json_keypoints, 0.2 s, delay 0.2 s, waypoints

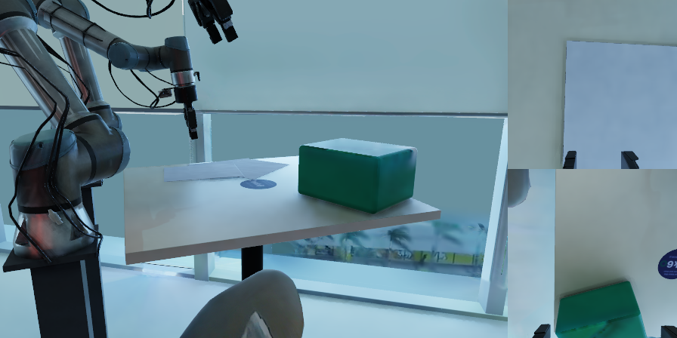R 373 -299 415, 48 7 -87, -7 100 5, 88. L 391 168 151, 14 0 -99, 9 100 1, 40. Camera 131 -1109 331, 34 91 -23, 94 -35 0
{"right": {"points": [315.0, -308.0, 519.3, 376.8, -352.9, 412.3, 369.5, -245.7, 417.2]}, "left": {"points": [373.4, 167.5, 270.2, 393.2, 197.4, 151.9, 387.9, 137.9, 151.0]}}

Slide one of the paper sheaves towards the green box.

{"left": {"points": [390.0, 127.6, 153.1, 394.4, 157.3, 33.0, 386.4, 97.5, 33.1]}}
